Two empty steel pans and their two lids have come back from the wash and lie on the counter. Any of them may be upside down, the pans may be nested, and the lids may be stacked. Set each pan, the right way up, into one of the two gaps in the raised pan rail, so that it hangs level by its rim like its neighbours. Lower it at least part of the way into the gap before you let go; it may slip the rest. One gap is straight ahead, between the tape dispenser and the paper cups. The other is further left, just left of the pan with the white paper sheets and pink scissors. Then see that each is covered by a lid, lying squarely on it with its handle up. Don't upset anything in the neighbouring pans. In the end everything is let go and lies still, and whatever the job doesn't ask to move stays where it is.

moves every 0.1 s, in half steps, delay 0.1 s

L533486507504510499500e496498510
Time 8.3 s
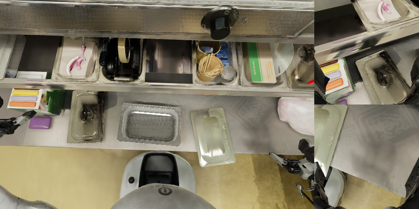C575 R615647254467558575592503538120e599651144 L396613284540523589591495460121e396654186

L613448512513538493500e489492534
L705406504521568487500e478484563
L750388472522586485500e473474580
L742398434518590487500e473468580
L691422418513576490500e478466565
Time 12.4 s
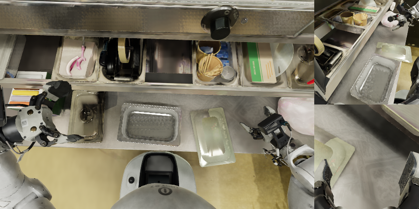C575 R589649283456546577578478558102e611651158 L458586269594500534534497406121e389646203

R482504510506494500500
R482504507507494498490
R478506509510494496490
R470506508510492496494e500498497
R468504508511490497500e506492497
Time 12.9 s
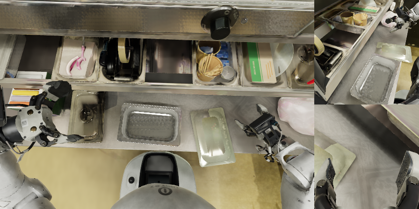C575 R584649286452541578574471561092e609653159 L458586269594500534534497406121e389646203

R469510506510490496500
R480508503504494499500
R480504503504494499491
R475504503510490496491e507490496
R468504502513488496494e510488493
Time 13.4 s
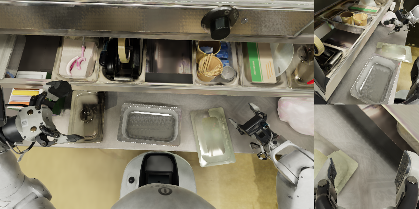C575 R577650287448536577568463563085e609653159 L458586269594500534534497406121e389646203

R470510499510490496500
R477508500507492498500
R476506499508490497491e511488497
R473504499511488497491e517482497
R469508495510486496494
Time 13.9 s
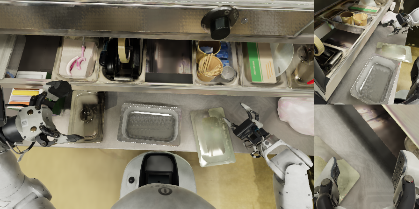C575 R570651286442531575560454565076e611651158 L458586269594500534534497406121e389646203

R470508496510488496500
R469504495511486494490
R470502493513484496490e520480502
R472502492513484496494e527474504
R477508492508488494500
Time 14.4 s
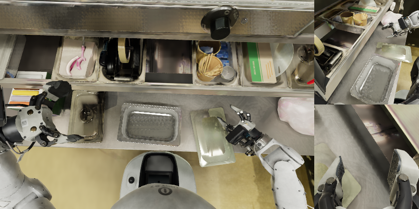C575 R562651284434525571550444566066e613649159 L458586269594500534534497406121e389646203

R477506492510486496491
R474502489511484497491
R473502491513482496494
R483502495508488497500e519484510
R484502493507488496490e519484510
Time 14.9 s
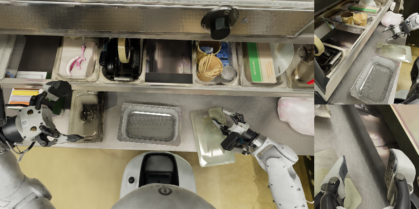C575 R557651282426521564539436566057e617646160 L458586269594500534534497406121e389646203

R477504486511484494490
R474502486514482494494
R474502486514480494490
R474502486514480494491
R476502485513482496494
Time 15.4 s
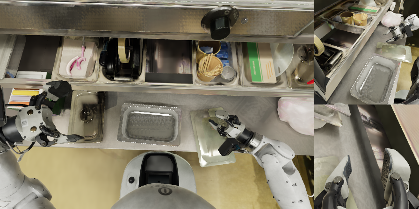C575 R550652277417518554525426563040e620643164 L458586269594500534534497406121e389646203

R476502485513480496490
R477502483514480494491
R479502485514482494494
R477502483514480494489
R478504482514480494490
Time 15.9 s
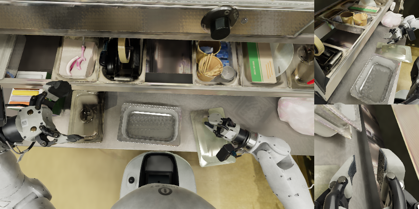C575 R544652272410515540511418556027e624641169 L458586269594500534534497406121e389646203

R480502483514482494494
R480502483515480495500
R480502481515478495500
R483504483514482494500
R481502482514482494500
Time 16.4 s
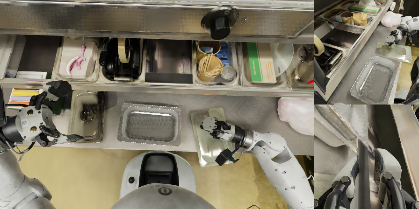C575 R540653266405515526498411545021e626639175 L458586269594500534534497406121e389646203

R480502481514480494500
R481502482514482494500
R483502480515482495500
R483502478515480495500
R484502482513480496500
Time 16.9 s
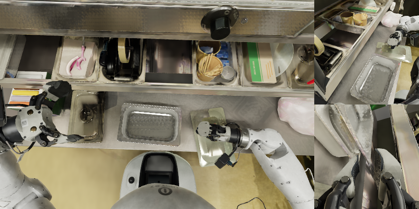C575 R535654260402517511487406532021e627638180 L458586269594500534534497406121e389646203

R486500483513482496500
R486500486514484497500
R487500485513486496500
R488500489511488497500
R490500487510488498500
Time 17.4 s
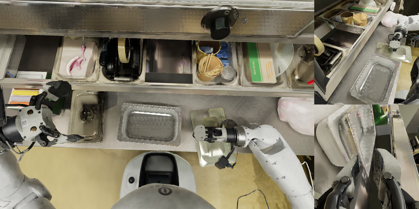C575 R532655255402520500480404519021e627640184 L458586269594500534534497406121e389646203

R488500489507488498500
R490500490507490498500
R491500492507492498500
R494500492507492498500
R494500492507492498500
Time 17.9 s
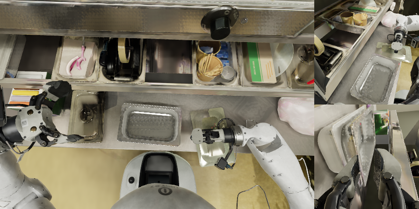C575 R531656252403522492477403511021e626641187 L458586269594500534534497406121e389646203

R494500494504494499500
R494500494504494499500
R494500494504494499500
R494500494504494499500e504492510
R494500494506494500500e506492511
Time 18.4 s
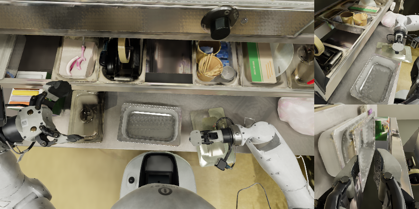C575 R529656250404524488476403505021e626642189 L458586269594500534534497406121e389646203

R497502494504494499500
R496502493504494499500
R494502494506494497500
R494500494504494499500
R493498493506494500500
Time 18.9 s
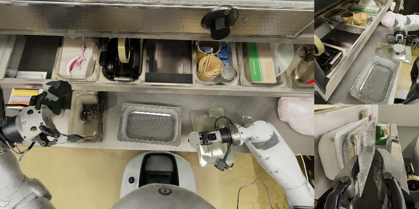C575 R528656249405526484474404500021e626641191 L458586269594500534534497406121e389646203

R494500494506494500500
R497500497e506490508
R499498499e506488506
hold
hold
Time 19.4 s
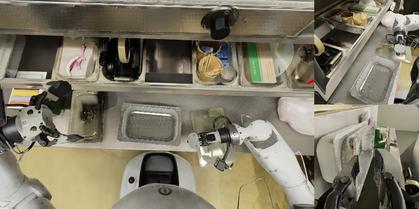C575 R528656248405526482474404497021e626642193 L458586269594500534534497406121e389646203

hold
R493510502497496506500
R487520502496490510500
R485520505496490510500
R483518506497490511500
R483520506497488514500e479520533
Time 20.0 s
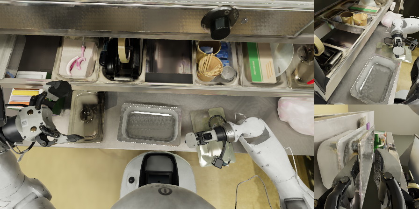C575 R526660248405519475481402498021e622647196 L458586269594500534534497406121e389646203

R485520505496490513500e485512533
R482512499496490510500
R474504492496490510500
R470502491496490513500
R477502492497492511500e492502523
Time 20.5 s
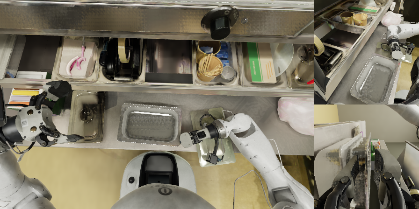C575 R521663247407508465491400500021e617651202 L458586269594500534534497406121e389646203

R479500493497496506500e505490518
R480502495
R484500493
R491500494500500500479
R497500497500500500479
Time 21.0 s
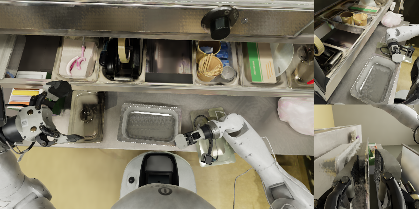C575 R517662246407505464494400501010e616651204 L458586269594500534534497406121e389646203

R499500499500500500490
hold
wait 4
R500492500
R500486500501500501498
R500476500e516478510
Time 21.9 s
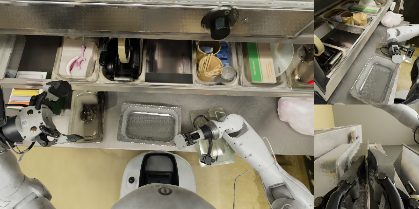C575 R516662245407506464493400501003e617650205 L458586269594500534534497406121e389646203

R500466503e519474512
R500450503
R500438503
R500456503
R501484504
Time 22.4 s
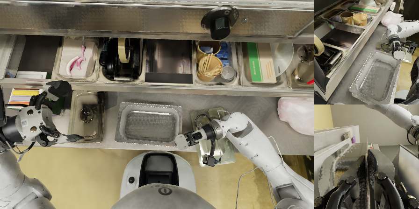C575 R516652246407505464494400501003e620646206 L458586269594500534534497406121e389646203

R500496503
R500496503
R500496503
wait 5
R504492501e504494501
R517474503506500497498e517476503
R535450504510498493498e533450504
R548424502513500490498e544424501
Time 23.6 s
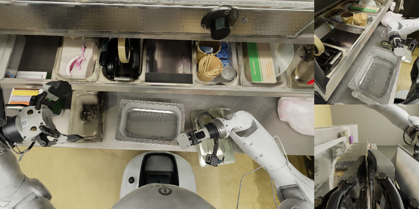C575 R520647246407508464493400497003e624640205 L458586269594500534534497406121e389646203

R557406496514500488498e551404488
R561394486515502487498e550392474
R560386475517504486498e546386453
R555384461517508486498e537386430
R546388450515510487498e525398413
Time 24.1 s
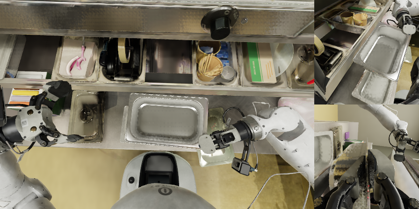C575 R534619241407520468483402486003e633617197 L458586269594500534534497406121e389646203

R537400444513512490498e512414401
R529412442513514493498e501434395
R520428444510514496498e493452398
R513444452507514498498e486472411
R508462463506510500498e486486431
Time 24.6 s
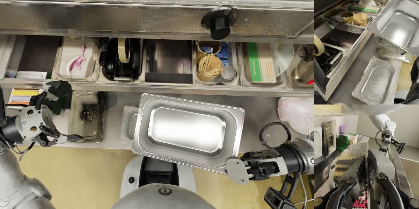C575 R539598227406526480478405480003e635600176 L458586269594500534534497406121e389646203

R505478480504506499498e489494459
R503492494e497498483
hold
hold
hold
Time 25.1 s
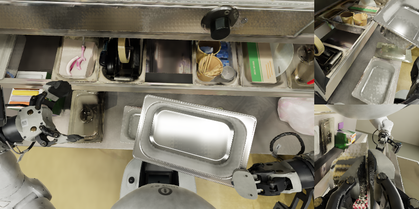C575 R540595224405527482476405479003e634599169 L458586269594500534534497406120e389646203

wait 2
R501500504499502501498e500500497
R497498511500504503498e501502501
R492496520501506504498e503504508
R486494529502508507498e505508518
R484494537500510508498e506510525
R480492547502510510498e508512532
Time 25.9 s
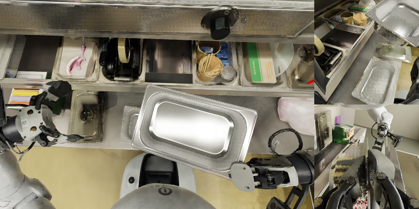C575 R537594230403523489479404480003e634600172 L458586269594500534534497406121e389646203

R475492554502512510498e508514538
R473492560500516511498e506516542
R470490566499518513498e506518545
R467488571500518514498e505518552
R464490574500518514498e502518558
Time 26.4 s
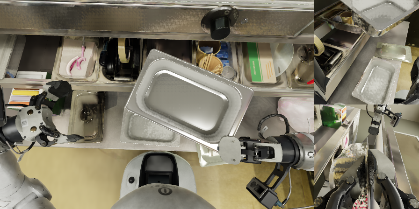C575 R530591248401513505487403482003e636604183 L458586269594500534534497406121e389646203

R463490578497520514498e501520559
R462490580497522514498e498520562
R460494581497524514498e494520564
R459498580495524514498e490520568
R456500580493522513498e487518571
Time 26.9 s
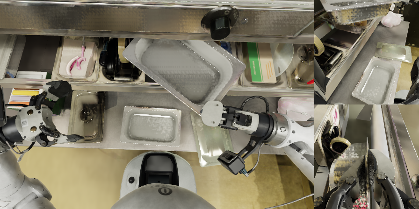C575 R520589270404501527496401487003e635609198 L458586269594500534534497406121e389646203

R455502579495522511498e481518574
R453504574494524509498e479516574
R453508569494526509498e473516571
R453512563493524507498e470514571
R453516557493524507498e466512570
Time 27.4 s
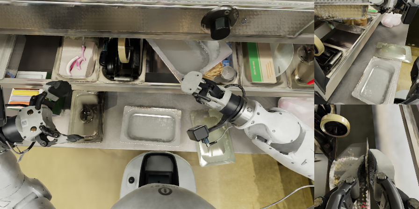C575 R509590291413496550502400494003e629613216 L458586269594500534534497406121e389646203

R454518553493524504498e462510569
R454520545494522503498e459510566
R455520538496522501498e456508563
R455522532494522500498e453506560
R458520523496522499498e450504557
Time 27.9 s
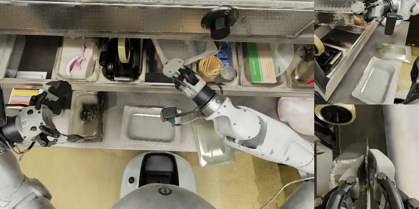C575 R499596305428498569504400501003e619615232 L458586269594500534534497406120e389646203

R461520518497522497498e451502553
R463520512497520497498e451502547
R466518506497518497498e450500543
R470516502500518497498e453500538
R472514498501516496498e452498535
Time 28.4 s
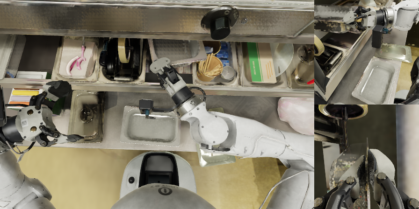C575 R492602311444502583502400504003e608616243 L458586269594500534534497406120e389646203

R476514493501514496498e457498530
R480510492501514496498e459498528
R483508492503512497498e461498523
R483504489503510497498e466498520
R487504490501510499498e471498516
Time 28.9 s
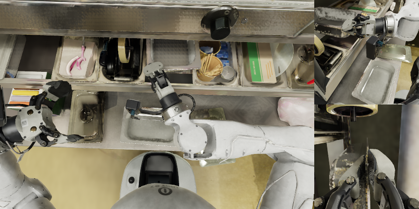C575 R489606310456504590500400504003e598616249 L458586269594500534534497406120e389646203

R489502492501506499498e476498513
R490500493501504499498e485498507
R494498494e490498504
R496496496e496498501
R497496497
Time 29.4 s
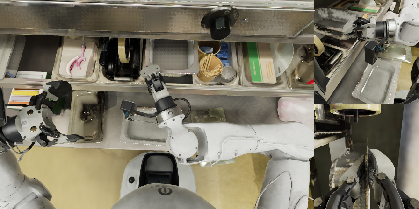C575 R487606309459504591499400505003e594615252 L458586269594500534534497406120e389646203

R497496497
R497496497
R499496499
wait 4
R499510499
R499520501499500504498
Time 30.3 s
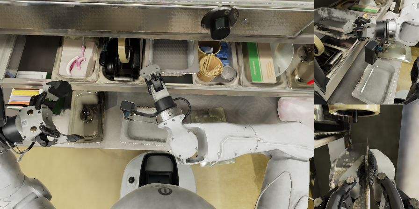C575 R487606309459503591499400503003e594616252 L458586269594500534534497406120e389646203

R499528501497500506498
R500528503497500506498
R500526503
R500524503497502503498
R501520504496502504498
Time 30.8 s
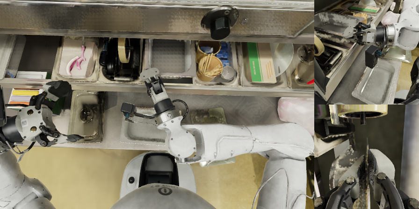C575 R487611309459503591504400504003e594619251 L458586269594500534534497406120e389646203

R500516503
R501516501499500504498
R501516501e500522494
R503516503497502503498e500522494
R504514504496502504498
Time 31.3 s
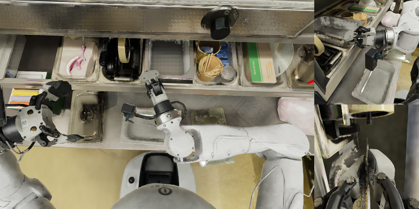C575 R487615309459503591507400506003e594622250 L458586269594500534534497406120e389646203

R501510504
R500508503497500503498
R503510503499500504498
R501510501
R503510503497502503498
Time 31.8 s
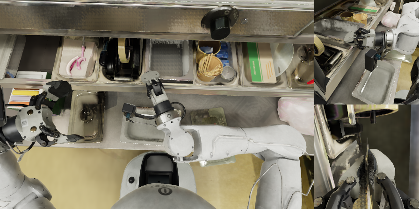C575 R487616309459502591510401507003e594624250 L458586269594500534534497406120e389646203

R503510503
R501510501
R501510501e500518494
R501512501497500503498e501520493
R501512504
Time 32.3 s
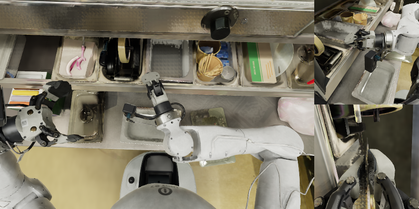C575 R487618309459503591511401508003e593626249 L458586269594500534534497406120e389646203

R501508504
R503504503
R503504503
R501504501
R501502501
R503502503
R503502503
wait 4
R500500500493500496514
